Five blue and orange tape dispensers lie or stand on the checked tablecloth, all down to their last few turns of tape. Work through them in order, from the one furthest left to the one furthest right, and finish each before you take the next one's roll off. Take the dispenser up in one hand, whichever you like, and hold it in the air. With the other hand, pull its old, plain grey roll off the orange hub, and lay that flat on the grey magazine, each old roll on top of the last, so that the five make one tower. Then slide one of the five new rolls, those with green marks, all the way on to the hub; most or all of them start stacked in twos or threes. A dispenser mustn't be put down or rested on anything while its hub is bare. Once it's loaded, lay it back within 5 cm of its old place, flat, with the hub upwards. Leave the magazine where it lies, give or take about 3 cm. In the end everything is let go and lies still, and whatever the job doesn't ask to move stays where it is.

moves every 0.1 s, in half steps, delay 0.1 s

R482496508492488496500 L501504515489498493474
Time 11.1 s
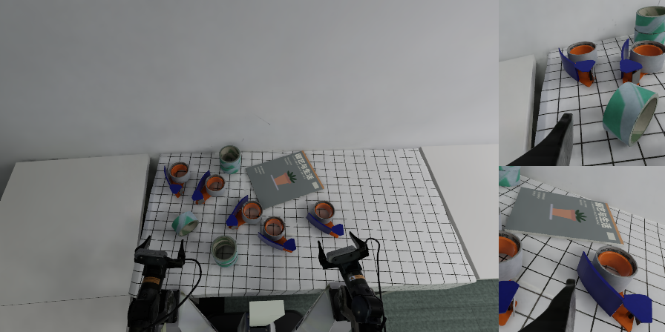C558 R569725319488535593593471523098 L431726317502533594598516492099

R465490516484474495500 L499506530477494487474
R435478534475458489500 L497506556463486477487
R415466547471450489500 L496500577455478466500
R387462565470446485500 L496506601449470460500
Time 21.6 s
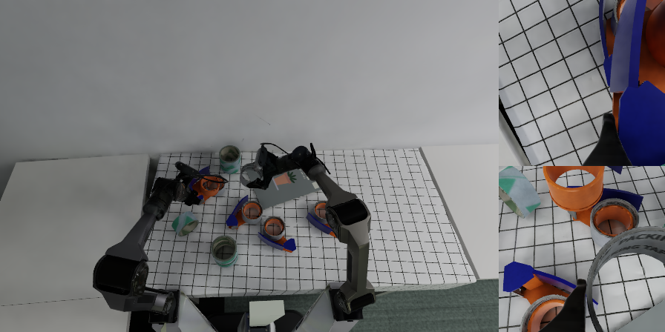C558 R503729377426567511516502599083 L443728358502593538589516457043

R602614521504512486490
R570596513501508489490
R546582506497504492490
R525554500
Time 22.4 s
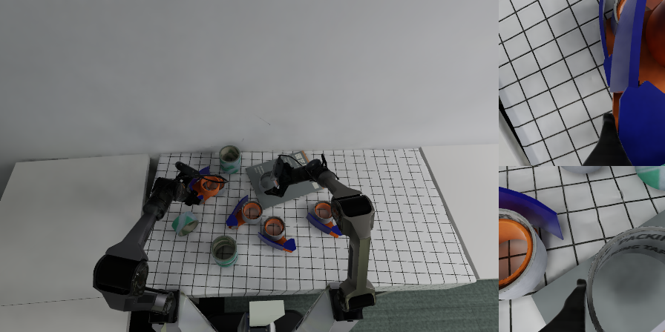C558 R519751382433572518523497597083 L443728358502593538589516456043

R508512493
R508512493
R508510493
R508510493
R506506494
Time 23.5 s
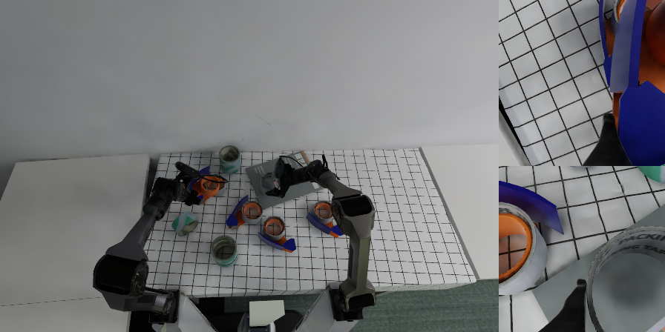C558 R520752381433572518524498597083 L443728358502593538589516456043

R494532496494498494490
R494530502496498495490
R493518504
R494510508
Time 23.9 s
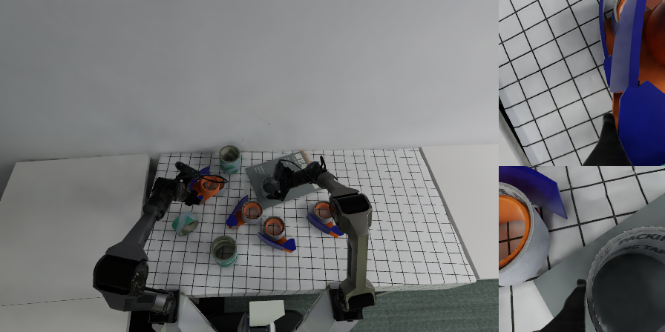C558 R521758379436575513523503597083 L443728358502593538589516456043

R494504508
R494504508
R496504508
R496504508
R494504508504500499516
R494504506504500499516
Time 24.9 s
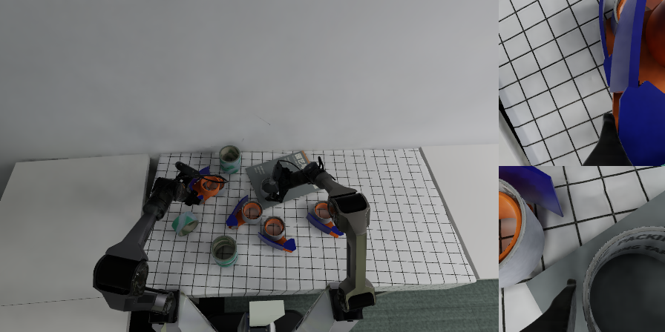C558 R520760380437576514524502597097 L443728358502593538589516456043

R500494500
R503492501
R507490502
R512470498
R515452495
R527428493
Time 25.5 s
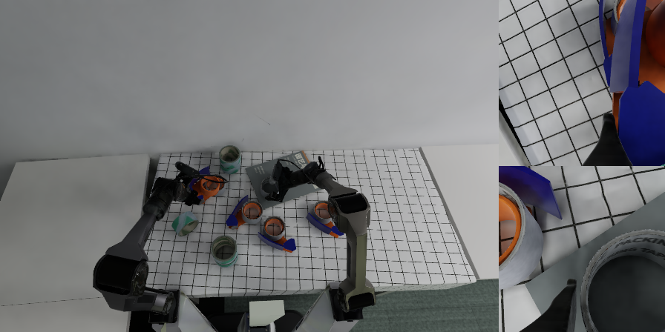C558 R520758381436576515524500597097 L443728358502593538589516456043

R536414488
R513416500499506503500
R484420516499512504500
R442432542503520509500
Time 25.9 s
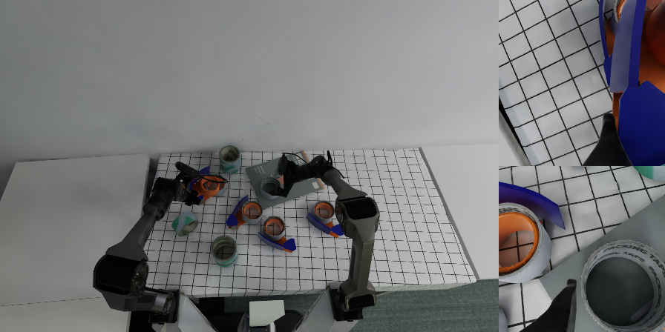C558 R523745381436575517526500597097 L443728358502593538589516456043

R412442559506528511500
R386456574511534513500
R373472587510540518500
R374484589509542520500
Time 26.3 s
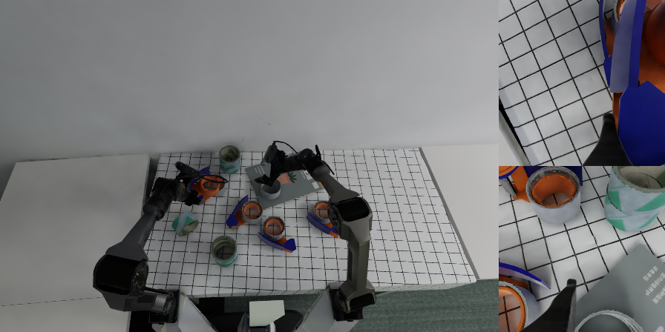C558 R508736391435570530539497592097 L443728358502593538589516456043

R379490587509542522500
R401494575509536520500
R422498562509530516500
R456500540505520509500
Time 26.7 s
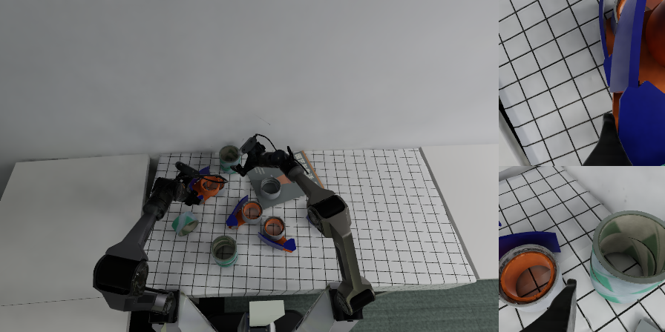C558 R487735403435561546557498582097 L443728358502593538589516456043

R487498525503512503500
R501496516503506501500
R504494511
R505496509
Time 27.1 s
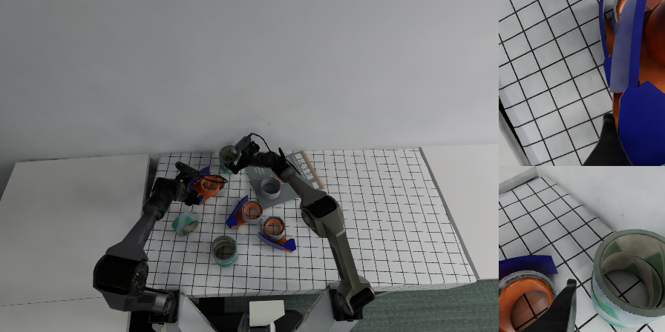C558 R483736406436559550561499579097 L443728358502593538589516456043

R505498509
R504498507
R504498505
R504498505
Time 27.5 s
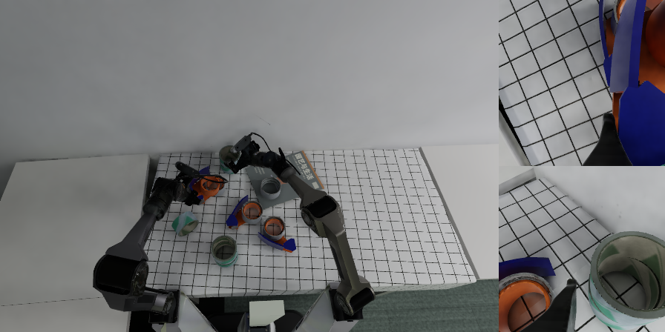C558 R483736406437558551562498579097 L443728358502593538589516456043

R503500503
hold
hold
hold
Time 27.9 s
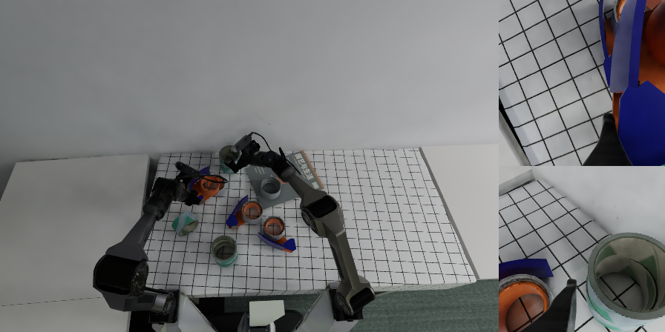C558 R483735407437558552562498578097 L443728358502593538589516456043

hold
R505516503
R509530508
R508544510
R503554508
R488550508
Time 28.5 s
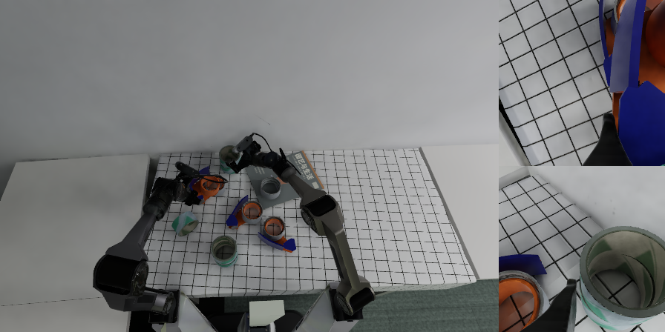C558 R484739408437558552562497578097 L443728358502593538589516456043

R474540511
R463524516
R457510523
R463504516
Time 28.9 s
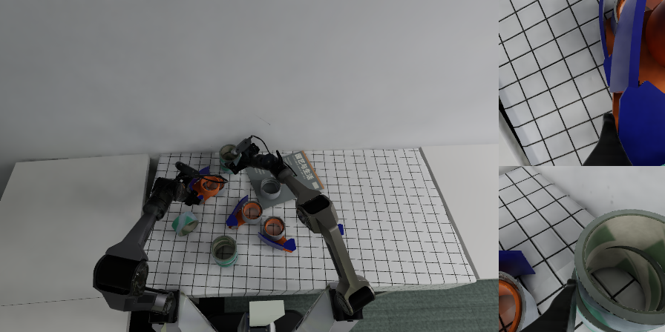C558 R482746412438557553564498577097 L443728358502593538589516456043

R468504506
R478504497
R485502492
R489502491497498499460
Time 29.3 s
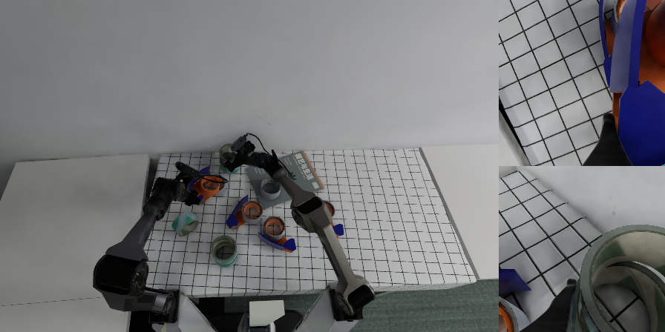C558 R478747415438557553563497577097 L443728358502593538589516456043

R491500491498496501460
R491500491498496501460
R493500492498496501460
R493502492498498501460
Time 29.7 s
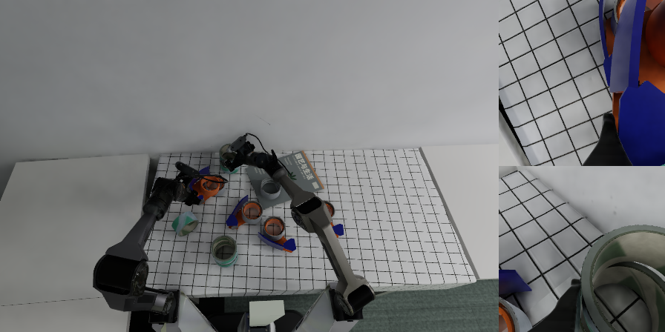C558 R478747415438558553563497577091 L443728358502593538589516456043

R496490495
R497480497
R497456497
R497434499
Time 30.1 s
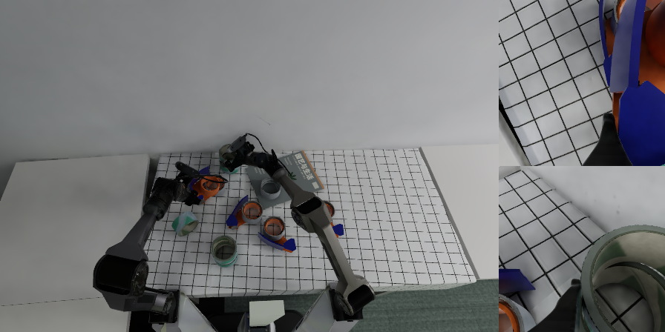C558 R478747414437559552563498578091 L443728358502593538589516456043

R501402483502490506490
R502374468502482512490
R495350434505464522490
R496344411506454530490
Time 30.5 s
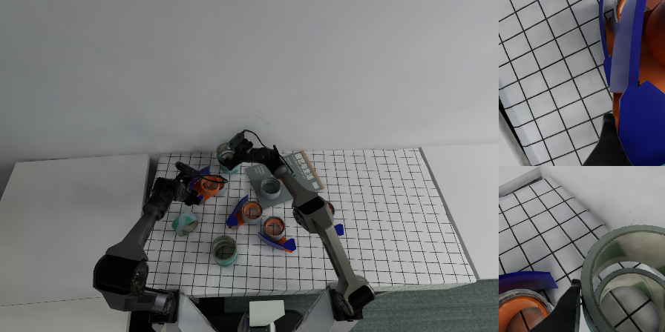C558 R476739410434560546558501582091 L443728358502593538589516456043

R489362386514444535490
R481378367519440538490
R469410356527440537490
R460432353531442536490
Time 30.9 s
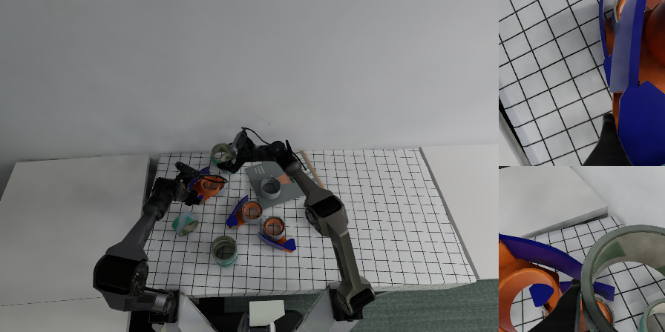C558 R474717393415545526532505595091 L443728358502593538589516456043

R460462372531454530490
R458480392527462525490
R470498434516478516490
R484510470505490509490
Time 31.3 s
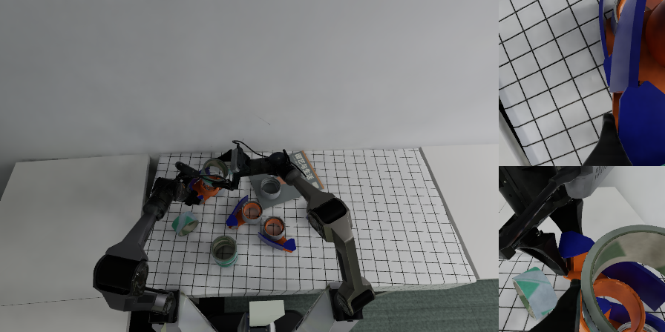C558 R467712370404528503501493600091 L443728358502593538589516456043

R493510492
R498512501496500501490
R500508500
hold
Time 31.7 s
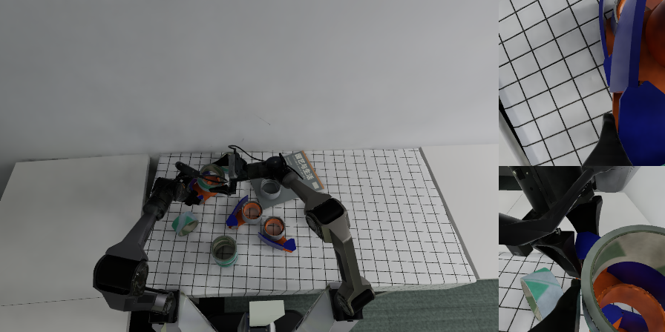C558 R465714368403526501498492600091 L443728358502593538589516457043

hold
R502496499
R502496499
R502496499
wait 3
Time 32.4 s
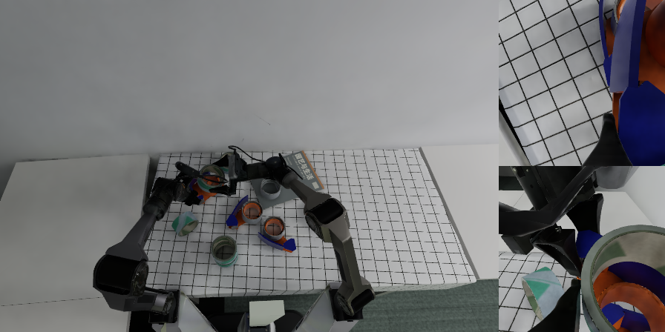C558 R465714368403526500498492600091 L443728358502593538589516457043

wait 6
R503504503
R509512508497502499490
R509516508
R506522506495502497490
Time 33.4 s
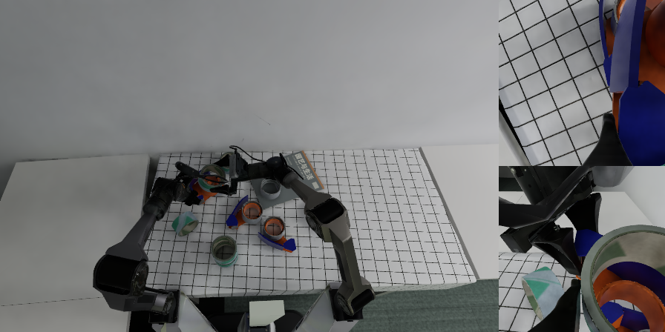C558 R465715368403525501499493600091 L443728358502593538589516457043

R500522500
R495524497
R491524497497498497490
R491524499
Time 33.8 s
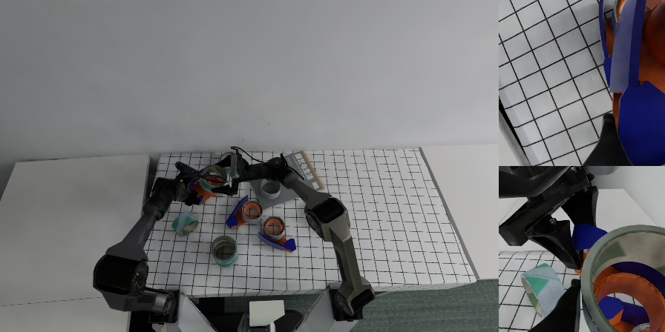C558 R466717369403526501500495600091 L443728358502593538589516457043

R487520500
R485514499
R483512499
R482514502501498496490
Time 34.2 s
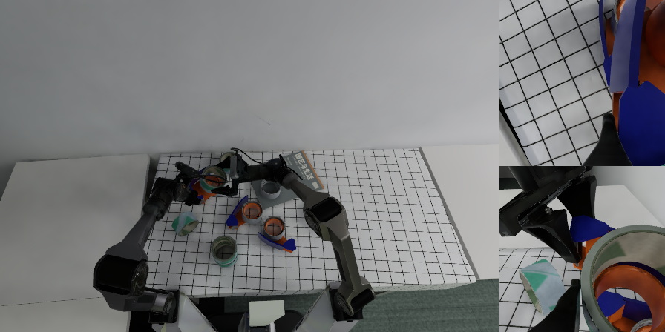C558 R466720369404527501500496600091 L443728358502593538589516457043

R484522501499504490490
R485526501497508484490
R485536501496512480490
R488540502494514477490
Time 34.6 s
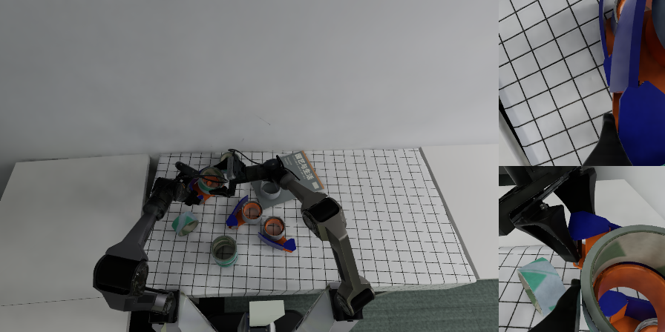C558 R464722369405530502501498600091 L444728358502593538589516457043

R490536501496512480490
R490528501499510484490
R494516502501506489490
R496508501502504493490
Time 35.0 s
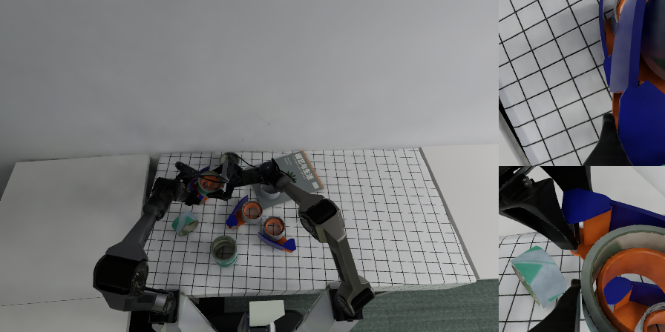C558 R462728368408539505506502600091 L444728358502593538589516457043

R498502501
hold
hold
R501500504503502497514
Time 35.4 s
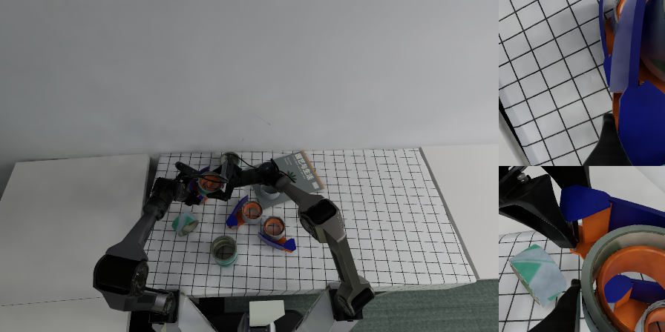C558 R462728369409540506507502600091 L444728358502593538589516457043

R504500505503502497508
R512488504502502499506
R520478502
R535462499
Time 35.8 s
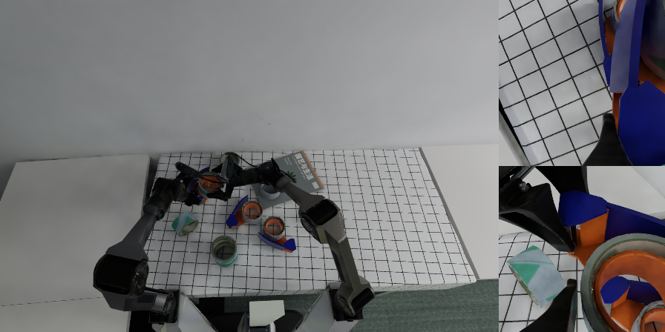C558 R463726369409540507508501600097 L443728358502593537589516456043

R550450498
R555446494499500496500 L490500508501492497490
R554448492498500494500 L481504513503486495490
R532474483497504486500 L454518534506462485490
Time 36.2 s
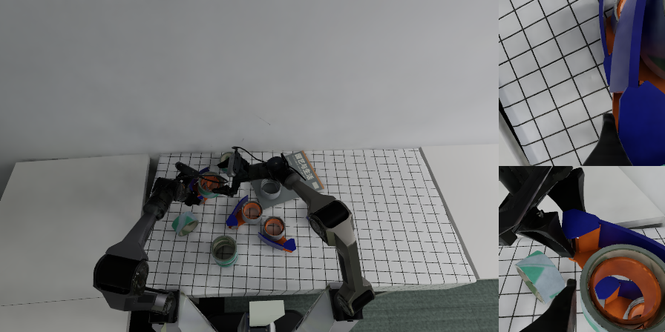C558 R470717369409540509509500600097 L443728358501593537589516458043

R511498477497508478500 L430532555511442477490
R497520478498510475500 L410554570512426473490
R488530483499510477500 L399568576512422473490
R491526492501508485500 L410588570508434480490
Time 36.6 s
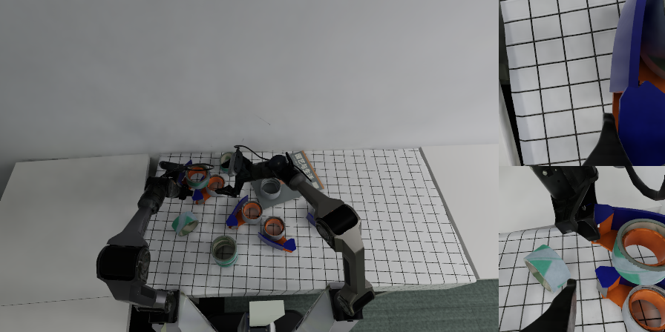C558 R472714366413549511513500599097 L432736366499592540599507488043

R496518499501506491500 L420598565507448489490
R501512502 L448590551505470496490
R502508506 L466576539505486503490
R501508504 L484550527505496503490
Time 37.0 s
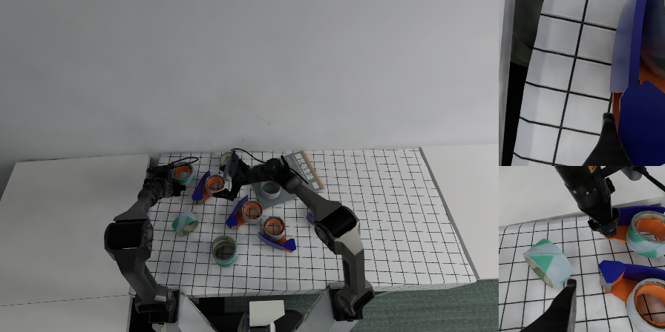C558 R471715364416553513514499599097 L421754373494592538599500517043

R501508504 L492532520507498502490
R501508504 L496516514507500502531
R501506502 L499508509505502503531
R500504500 L499506503503502501525
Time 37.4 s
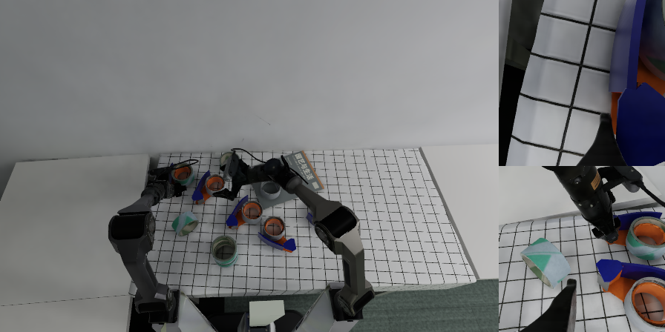C558 R471716365416553514515498599097 L419759376492591540598500519056

L499508496499504503506
L500510494
L499510492
L499510492
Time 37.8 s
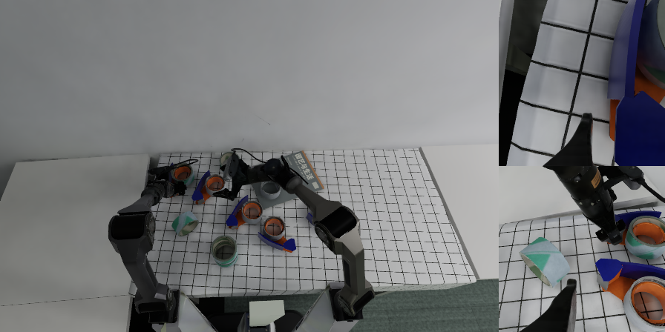C558 R471716365416553514515498599097 L419759377492590542598499519071

L500508494
L501506496
hold
hold
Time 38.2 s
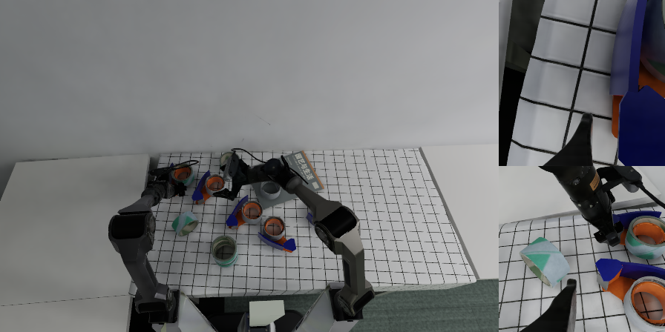C558 R471716365416553514515498599097 L419760376492591541598500518071

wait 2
L501488497
L502478493
L503454482
L504430473
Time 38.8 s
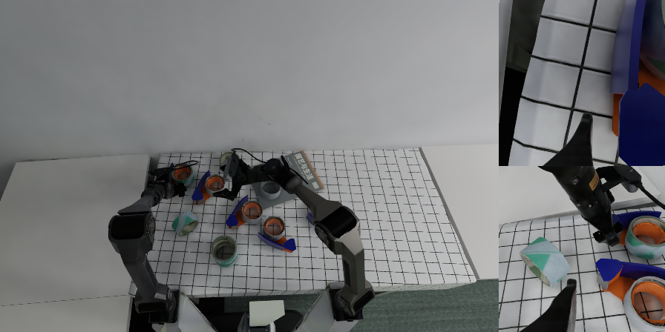C558 R471716365416553514515498599097 L419759375492591541598501517071

L514416466499502498500
L527414460499504496500
L561434454496516495500
L589454449494528494500
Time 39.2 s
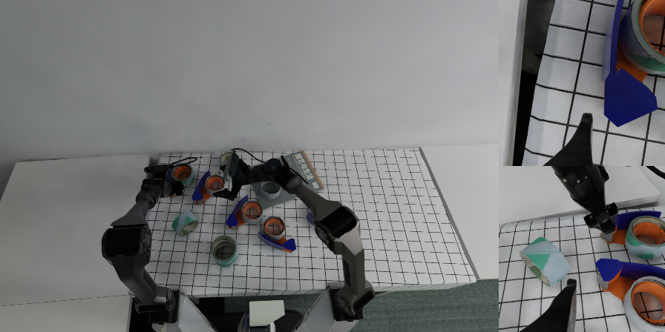C558 R471716365416553514515498599097 L421746371492591542599502515071

L609478449492540494500
L616492451491544492500
L605506461494540496500
L589514468495536497500
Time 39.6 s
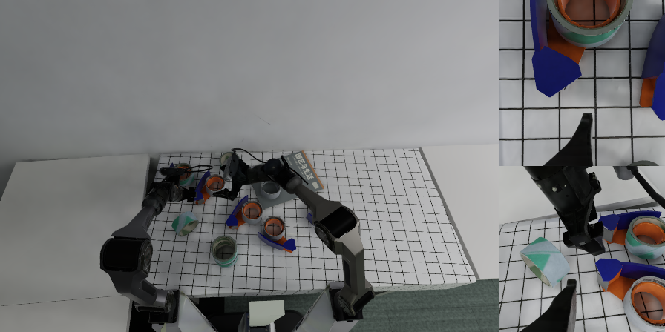C558 R471716365416553514515498599097 L437743364503592539600500493071

L554510480497522499500
L527500493501510497500
L513496500
L509494501
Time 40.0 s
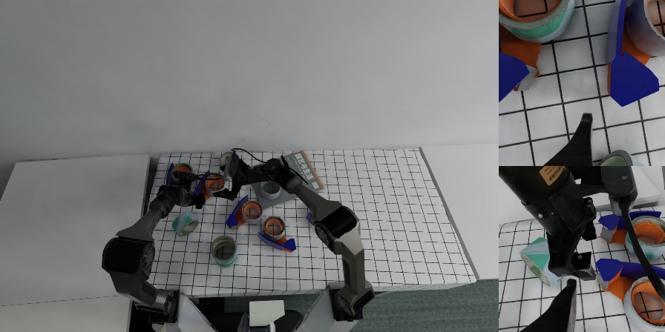C558 R471716365416553514515498599097 L445745360507593536598500480071

L508494499
L508496499
L506496500
L504496501
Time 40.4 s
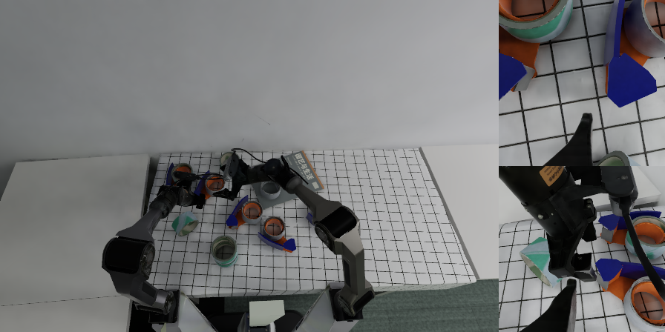C558 R471716365416553514515498599097 L446745360508593536598499480071

L502496499
hold
hold
hold
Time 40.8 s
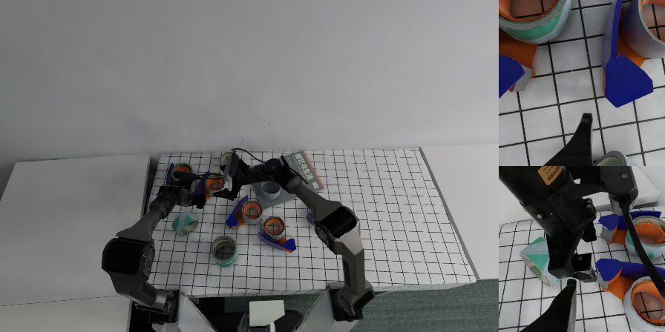C558 R471716365416553514515498599097 L446745360509593537598498480071

hold
L503514509
L506528519503500501500
L509552528
L509572535501500504500
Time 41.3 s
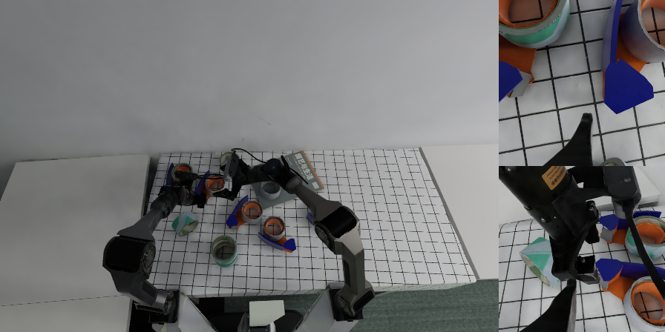C558 R471716365416553514515498599097 L447746362509592538598499480071

L505572534
L504566530
L501544523
L500526519
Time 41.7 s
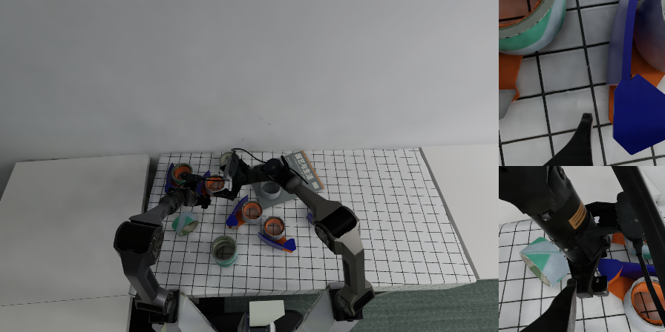C558 R471716365416553514515498599097 L448758366508592538598500480071

L500512513
L499506511
L499504509500500500460
L498504507500500500460
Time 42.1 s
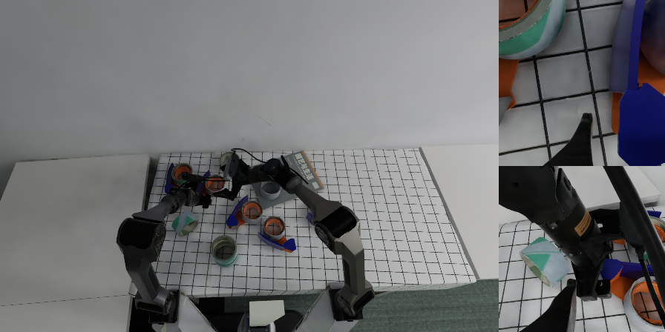C558 R471716365416553514515498599097 L448759367508592538598500480064

L498506507501500502460
L498506507501500502460
L497504505500500500460
L499504503498500501460
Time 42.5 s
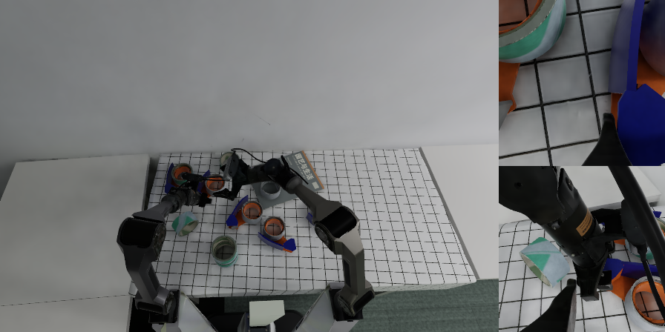C558 R471716365416553514515498599097 L448759368508592539598500480043

R503500501 L498494501
R506500504 L497482499
R503498501497500499500 L496458493499502503490
R501498497 L492434490499506504490
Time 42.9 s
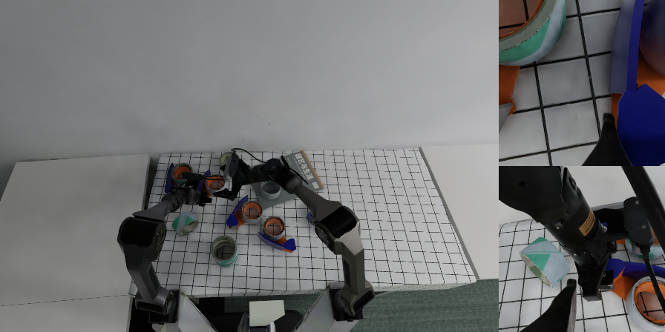C558 R471716365417553514515498599097 L448759368508592538598500480043

R499496498499500498500 L489404478503516508490
R497492497 L487384473506526511490
R495492497501500497500 L484382459504534513490
R492490496 L483386449503538514490
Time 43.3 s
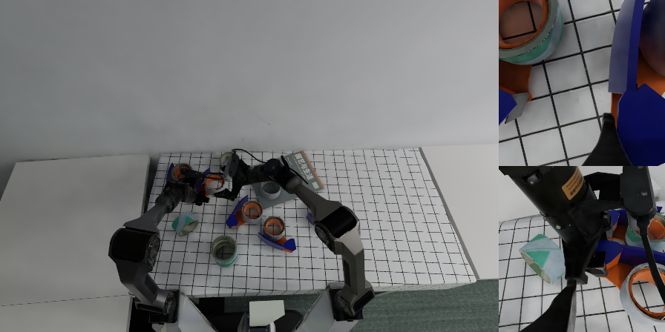C558 R472717365417555514516499599097 L448749365507593536596503473043

R491490497503502497500 L486406446502532512490
R488488496 L489422449501526508490
R492486501504504501500 L496448468501514504490
R495484504505502503500 L497468484500506500490
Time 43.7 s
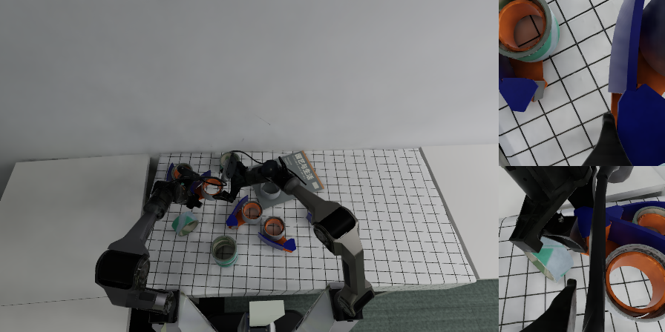C558 R471718363419557513516500599097 L445733356507594535588511453043

R497482505 L500480494
R499484503 L499482498
R499484503 L500482500
R499484503 L500482500
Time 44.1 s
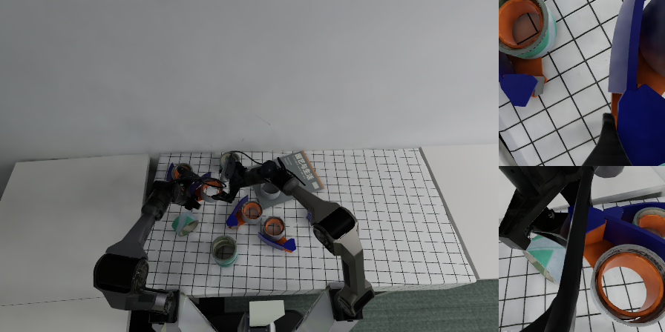C558 R470718363419557514517499599097 L444732355507594533586511451043

R499484503 L502486499
R499486503 L500490500
R499488503 L500496500
R498490501
